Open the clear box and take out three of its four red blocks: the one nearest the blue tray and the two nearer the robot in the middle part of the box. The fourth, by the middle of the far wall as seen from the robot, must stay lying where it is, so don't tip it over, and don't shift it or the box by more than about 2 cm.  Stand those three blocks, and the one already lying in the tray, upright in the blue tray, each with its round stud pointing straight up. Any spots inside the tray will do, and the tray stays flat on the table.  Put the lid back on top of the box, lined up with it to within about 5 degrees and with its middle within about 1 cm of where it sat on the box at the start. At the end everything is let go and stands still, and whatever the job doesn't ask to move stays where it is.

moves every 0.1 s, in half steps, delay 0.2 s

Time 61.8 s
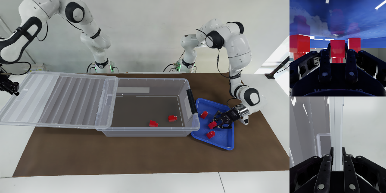C553 R318665376497600499400497500020e389587475 L620710353416542467536500407031e626609456

L502500500500500500527
L502498500500500500527
L500498500500500500527
L500498500500500500518
L508476504500502498506
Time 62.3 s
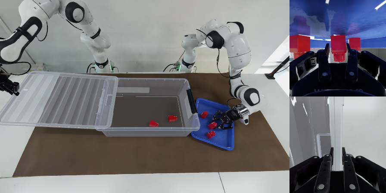C553 R318665376497600499400497500020e389587475 L620710353416543467536500407053e626609456

L518456509500502496500
L500420508503502486500
L476390507507504478500
L440372506509504468500
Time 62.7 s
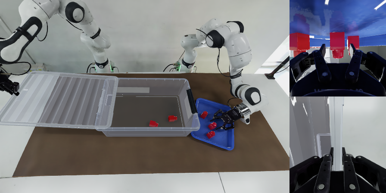C553 R318665376497600499400497500020e389587475 L622706353416544467536499407059e625606459

L414366507509504462500
L401368514510504458500
L401374524512504456500
L405386528512504458500
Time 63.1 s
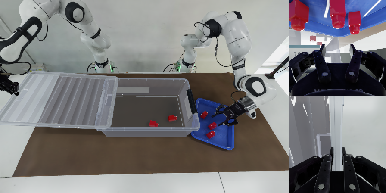C553 R318665376497600499400497500020e389587475 L612686351425560471533496406059e618595469

L409396529512504458500
L417418523509504462500
L423436517509504466500
L426458511509504468500
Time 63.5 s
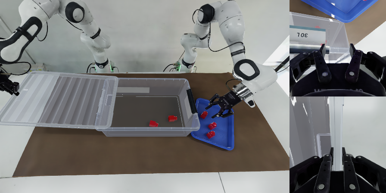C553 R318665375497600499400497500020e389587475 L596669355439576477529494404059e612586482

L426472505509504468500
L420488499509504468500
L414496495507504468500
L416514493507504468500
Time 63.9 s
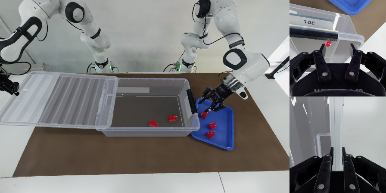C553 R318665375497600499400497500020e389587475 L584663358451585482525494403059e608583487

L418526493507504468500
L428546491509504468506
L436562488509502468506
L449578484509502468506
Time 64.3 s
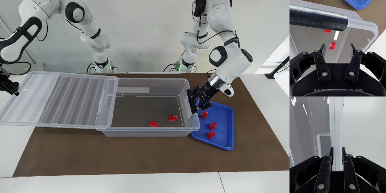C553 R318665375497600499400497500020e389587475 L571665361464592487521494402059e604583487

L457588484507502470500
L467586485507502472500
L475578485507502476500
L481564483505502480500
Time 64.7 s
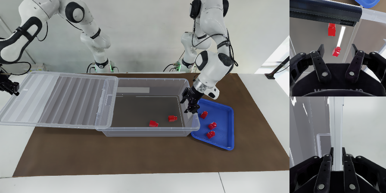C553 R318665375497600499400497500020e389587475 L563677363476597492518496402065e599586484

L489542480503500486500
L493534480502500488500
L495530482502500488500
L495528482502500488500
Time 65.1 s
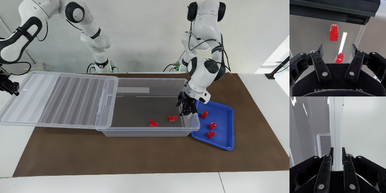C553 R318665375497600499400497500020e389587475 L560685364483598495516497401065e595588481

L493528482502500488500
L493528482502500490500
L493528480500500490500
L493528480500500490500
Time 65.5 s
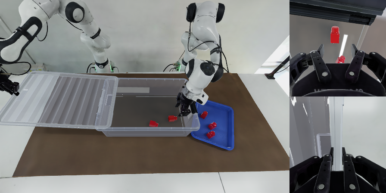C553 R318665375497600499400497500020e389587475 L560688365486599496515498401065e594589480

L493526480500498490500
L495522482500498492500
L495516480500498492500
L497510480500498494500
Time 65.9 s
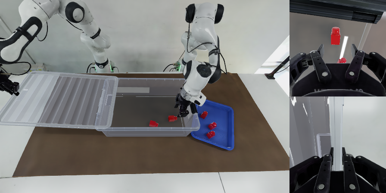C553 R318665375497600499400497500020e389587475 L559690365488599496515498401065e593589479

L499508478
L499508478
L499508478
L499508480
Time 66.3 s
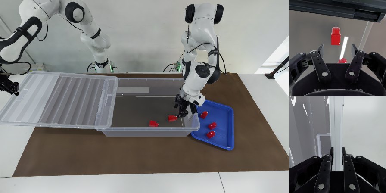C553 R318665375497600499400497500020e389587475 L559691365489599496515498401065e593590479

L499508486
L502504492
L504500498
L506496504
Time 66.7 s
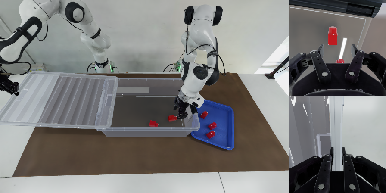C553 R318665375497600499400497500020e389587475 L558692362491599496516497401065e592591477

L504494506
L502494506
L500496508
L498496508
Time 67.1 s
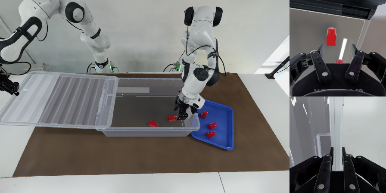C553 R318665375497600499400497500020e389587475 L559692362491600496516498401065e592592476

L500496506
L500496506
L502496506
L502498506
L502498506
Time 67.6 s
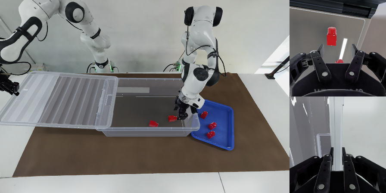C553 R318665375497600499400497500020e389587475 L559692362491600496516498401065e592592476

L502500506
L502502506
L502504504
L502504504
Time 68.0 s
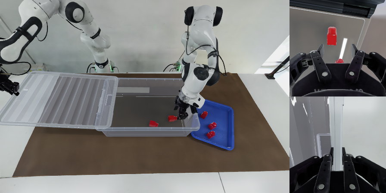C553 R318665375497600499400497500020e389587475 L559691362491600496516498401065e592592476

hold
hold
hold
hold
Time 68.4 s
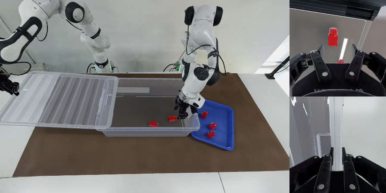C553 R318665375497600499400497500020e389587475 L559692363491600497516499401065e592591477

L498500496
L498500496
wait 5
L496514502500502498500
L494526504502502496500
L490548508504502492500
L488564508504502488500
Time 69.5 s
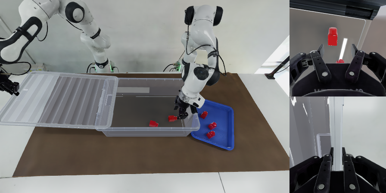C553 R318665375497600499400497500020e389587475 L559692363491600497515498401065e592592477

L486576505505502486500
L486576501503500486500
L488570498502498488500
L492548494502496492500
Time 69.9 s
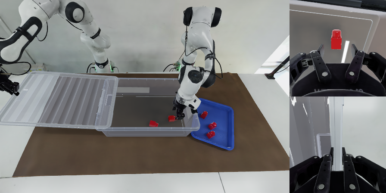C553 R318665376497600499400497500020e389587475 L557701366496600499512500401065e590593475

L496538492502496494500
L498530490
L498528490
L498528490
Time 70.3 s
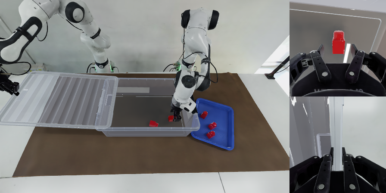C553 R318665376497600499400497500020e389587475 L556707367499600500512501401065e587596473

L498530490
L498530490
L496530492
L496528492
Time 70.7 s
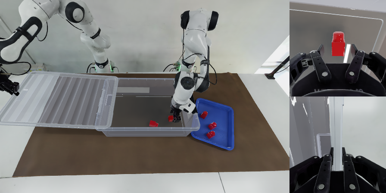C553 R318665376497600499400497500020e389587475 L556710366499600500511500401065e587597472

L496522492
L498516492
L498512492
L498510492
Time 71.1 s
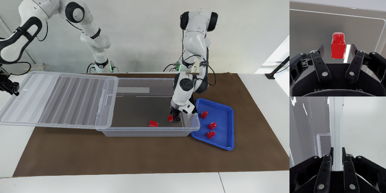C553 R318665376497600499400497500020e389587475 L556712366500600500511500401065e586597472

L498510492
L498510492
L498508492500496498460
L498506492500498498460
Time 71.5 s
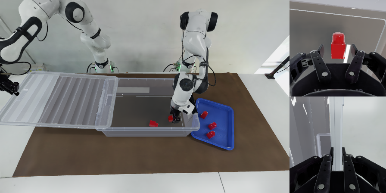C553 R318665376497600499400497500020e389587475 L556712366500600500512500401065e586598472

L496504492500498500460
L496500492500500500460
L496498492500500500468
L498498496500500500469
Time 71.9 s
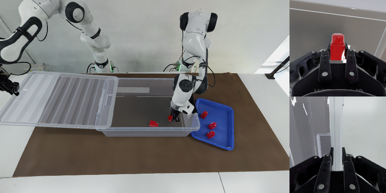C553 R318665375497600499400497500020e389587475 L556713366500600500513500401032e586598471

L500498498500500500469
L500498502500500500469
hold
hold
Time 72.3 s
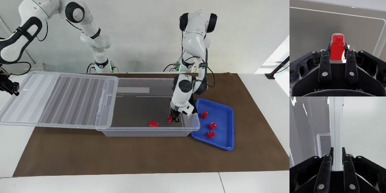C553 R318665375497600499400497500020e389587475 L556713365500600500513500401031e585598471

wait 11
L502498502
L502498502
L502498502
L502498502
L502498502
hold
hold
hold
hold
hold
hold
L502478506
L502454510500504500490
L505418522500510500490
L509388534500516500490
L514366549500524498490
L518356559500530500490
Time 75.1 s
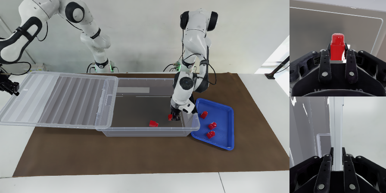C553 R318665375497600499400497500020e389587475 L555705367500600500512500401031e588595475

L521356567500534500490
L523360571498536500490
L533370573498538500490
L541378578498538500490
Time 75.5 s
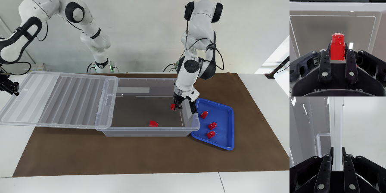C553 R318665375497600499400497500020e389587475 L557682375500600501499501400031e594586485

L551404574498536500490
L557426568498534498490
L566452563498532498490
L572468557498530498490
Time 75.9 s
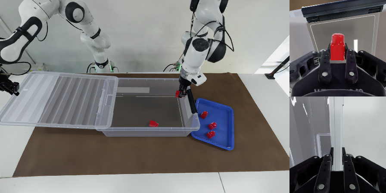C553 R318665375497600499400497500020e389587475 L563665387500600501484501401031e603580497

L578482551496528500490
L584488549496528500490
L586496549496528500490
L586500547496528500490
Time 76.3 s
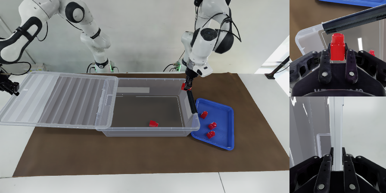C553 R318665375497600499400497500020e389587475 L573661395500600502472502404031e610577507

L584506547494528500490
L582512543494528500490
L581520541492526500490
L581526537492526500490
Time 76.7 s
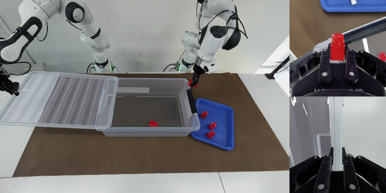C553 R318665375497600499400497500020e389587475 L585663403500600503462503408031e617576515

L579532535492526500490
L577536533492528500490
L573540531492526500490
L571544531492526500490
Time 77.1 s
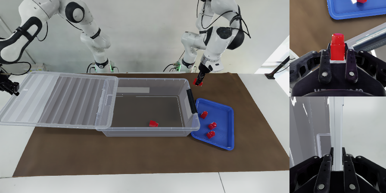C553 R318665375497600499400497500020e389587475 L596668411500600504452503412031e622576522

L569548529490526500490
L567550527490526500490
L567552525490526500490
L565552522492524500490
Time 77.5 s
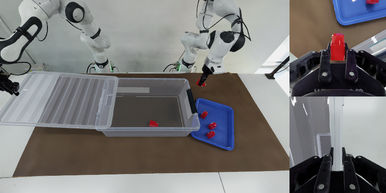C553 R318665375497600499400497500020e389587475 L606677417500600504443503418031e626577527

L565554522492524500490
L565554520490524498490
L565554520490524498490
L563554520490524500490
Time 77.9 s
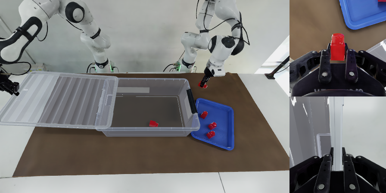C553 R318665375497600499400497500020e389587475 L614687422499600504435503424031e628578530

L563554520490524500490
L563554520492524500490
L561556518492522498490
L559558516492522498490
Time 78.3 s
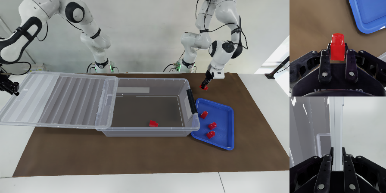C553 R318665375497600499400497500020e389587475 L621698427499600504428502430031e629578531

L548540504492516498490
L542542498492514496490
L540542490492512494490
L539536485494510494490
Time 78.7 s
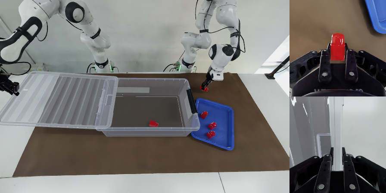C553 R318665375497600499400497500020e389587475 L625706432497600503424500435031e630578531

L537538483496508494490
L537536481496506494490
L533526479496506494490
L529516479496506494490
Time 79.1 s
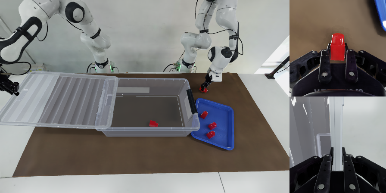C553 R318665375497600499400497500020e389587475 L627712433497600502422499437031e629578529

L525506477496506494490
L525502477496506494490
L525502477496506494490
L525502477496506494527
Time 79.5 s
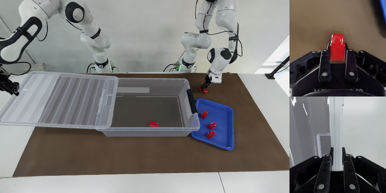C553 R318665375497600499400497500020e389587475 L627714433498600502422499437032e629577527

L525504481496504494527
L523502485498502496527
L516502491500500496518
L508496492500500498506
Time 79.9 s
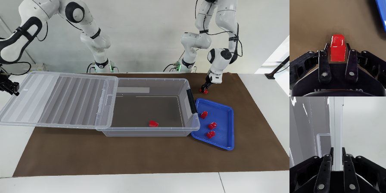C553 R318665375497600499400497500020e389587475 L629714431499600500421499439053e628577525

L500492494
L496492498
L494492502
L494494504
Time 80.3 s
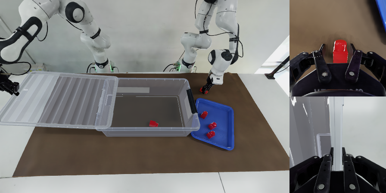C553 R318665375497600499400497500020e389587475 L631715430501600500421501439059e627577523

L496496506
L496496506
L496496506
L494490506508500506500
L494484506514500513500
L492480504523500521500
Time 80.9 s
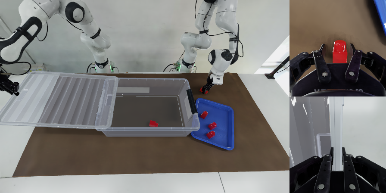C553 R318665375497600499400497500020e389587475 L631715430501600501421501439059e627577523

L490480498529500527500
L490486494535500531500
L494494488537500529500
L501504484541500526500
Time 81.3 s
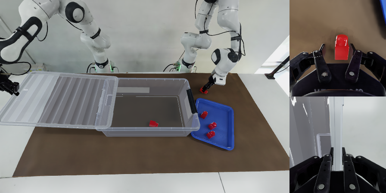C553 R318665375497600499400497500020e389587475 L630710433488598513421498439059e626577520

L505510482541502524500
L507516480543502522500
L509520480543502522500
L509526478543502522500
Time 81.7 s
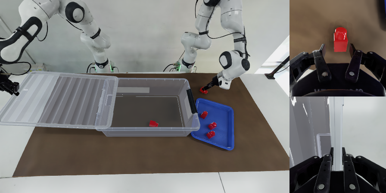C553 R318665375497600499400497500020e389587475 L628708434471590531421496438059e622578507

L511530478541504522500
L515532479535502519500
L515532481531502517500
L513528482522500511500
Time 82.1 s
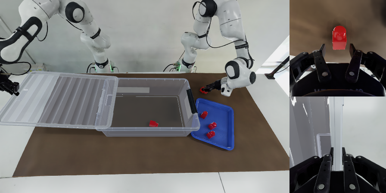C553 R318665375497600499400497500020e389587475 L628708434460577549421498439059e613583488

L509522482512500504500
L505516482
L499508484
L497506486
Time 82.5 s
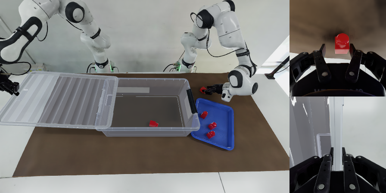C553 R318665375497600499400497500020e389587475 L630711434458571556420501439059e609589476

L497506486
L498508490500498500460
L502508494502500500460
L504510496502500500460
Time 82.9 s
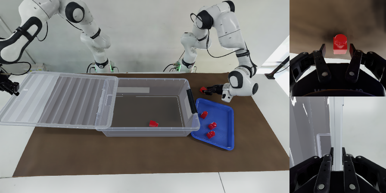C553 R318665375497600499400497500020e389587475 L629711432457571555421499439057e609589475

L504508498502500500460
L504506498500500500470
L504506498498500498470
L504506498498500498470
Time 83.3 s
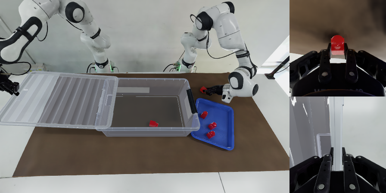C553 R318665375497600499400497500020e389587475 L629711432456570556421500439031e609590474

L502506498
L502506498
L502506498
L502506498
L502506498
L502506498
L502506498
L502506498
L502506498
L502506498
L502506498
L502506498
R510500500 L502490494494502500490
R518500501 L502476490492504502490
R532500499 L501464480484506505490
R546500502 L499454474478510509490
R562498502 L493446470473512515490
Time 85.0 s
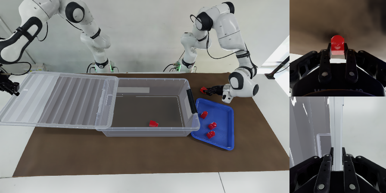C553 R319665375497600499400497500020e389587475 L630711430457571555420498440031e609590474

R574496505 L489442468469514517490
R584494507 L485444463467514519490
R590492509 L485448463465514521490
R592492509 L483450463463516521490
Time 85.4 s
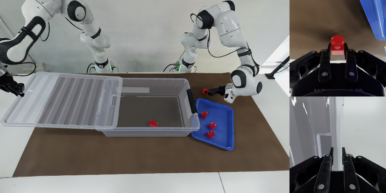C553 R328666374499600499400499499021e392585477 L630707424457576549416486448031e610589477

R594494508498502506490 L483454463463516521490
R592494507498502506490 L481454463463516519490
R590496505498502506490 L479454465463518519490
R588496505496502506490 L479454465463518517490
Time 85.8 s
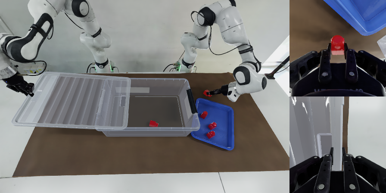C553 R343665375500600500400500499021e395582482 L630704417455580539414471459031e612586480

R586496503496502508490 L479454467463518517490
R586496503496502508490 L481454469463518517490
R586494503496502508490 L481456473463520517490
R586492501496502508490 L481458475461520517490
